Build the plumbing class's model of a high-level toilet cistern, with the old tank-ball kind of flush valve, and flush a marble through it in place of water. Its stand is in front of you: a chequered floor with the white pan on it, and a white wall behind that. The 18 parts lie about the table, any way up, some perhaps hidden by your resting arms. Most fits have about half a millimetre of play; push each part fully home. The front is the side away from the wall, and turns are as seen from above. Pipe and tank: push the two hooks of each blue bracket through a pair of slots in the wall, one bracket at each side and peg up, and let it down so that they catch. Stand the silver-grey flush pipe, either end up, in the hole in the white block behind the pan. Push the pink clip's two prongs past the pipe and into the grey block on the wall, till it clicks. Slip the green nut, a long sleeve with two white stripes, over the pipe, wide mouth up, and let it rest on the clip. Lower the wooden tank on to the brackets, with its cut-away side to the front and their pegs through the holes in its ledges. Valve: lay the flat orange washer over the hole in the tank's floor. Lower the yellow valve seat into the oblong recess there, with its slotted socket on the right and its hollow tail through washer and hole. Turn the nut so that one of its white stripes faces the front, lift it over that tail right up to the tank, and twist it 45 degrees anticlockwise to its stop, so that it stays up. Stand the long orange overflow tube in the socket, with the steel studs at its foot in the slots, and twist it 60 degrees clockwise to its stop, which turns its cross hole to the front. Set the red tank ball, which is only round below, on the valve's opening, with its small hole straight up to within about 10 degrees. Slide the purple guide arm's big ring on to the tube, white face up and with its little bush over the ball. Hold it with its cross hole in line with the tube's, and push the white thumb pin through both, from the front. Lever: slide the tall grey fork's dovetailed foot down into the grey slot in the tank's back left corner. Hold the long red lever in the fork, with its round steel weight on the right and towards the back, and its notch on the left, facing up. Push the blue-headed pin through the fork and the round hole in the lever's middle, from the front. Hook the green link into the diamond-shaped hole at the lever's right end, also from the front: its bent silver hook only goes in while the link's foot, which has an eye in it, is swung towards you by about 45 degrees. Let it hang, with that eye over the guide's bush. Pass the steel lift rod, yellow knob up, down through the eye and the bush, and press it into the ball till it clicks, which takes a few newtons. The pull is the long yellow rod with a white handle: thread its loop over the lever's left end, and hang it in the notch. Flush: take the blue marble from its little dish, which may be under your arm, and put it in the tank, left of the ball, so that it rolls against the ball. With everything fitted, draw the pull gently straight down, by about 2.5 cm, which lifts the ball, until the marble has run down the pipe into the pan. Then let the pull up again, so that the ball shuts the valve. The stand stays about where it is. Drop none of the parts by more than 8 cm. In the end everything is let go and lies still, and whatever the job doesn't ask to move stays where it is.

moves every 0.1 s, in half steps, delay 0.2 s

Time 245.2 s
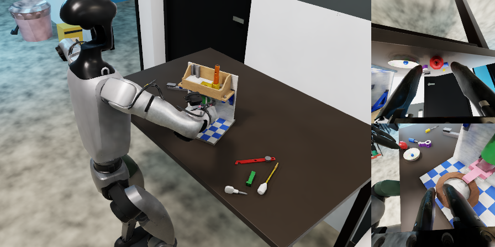C537 R504683499465563570588497547015e504634429 L441689535536574556416500554055e397627530

R499506486 L509510512
R499506486 L508508510
R499506486 L508504506
R499508486 L506502504
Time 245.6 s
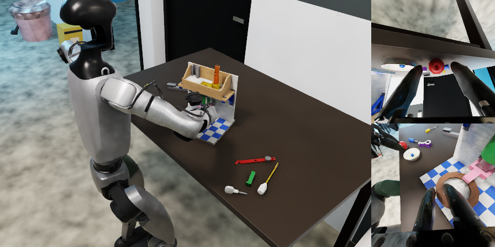C537 R504683499465563570588497546015e504634429 L442692538536574557416500554055e398628530

R499508486 L504500504
R499508486 L504500504
R499508486 L504498502
R499508486 L504498504
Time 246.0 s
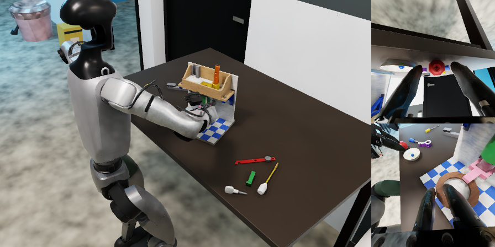C537 R504683499465563570588497547015e504634429 L443692538536574557416500554055e398629530

R499508486 L504498502
R499508486
R497508486
R499508486
